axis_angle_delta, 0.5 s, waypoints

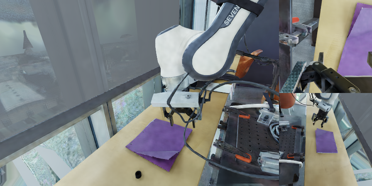R 468 157 178, -12 -10 -99, 97 21 -14, 77. Camera 316 579 517, 59 -70 -40, -79 -61 -9

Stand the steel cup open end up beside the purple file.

position: -12.4 -16.2 5.7; rotation: -0.97 0.25 -0.04 7.1; gripper: 7.8
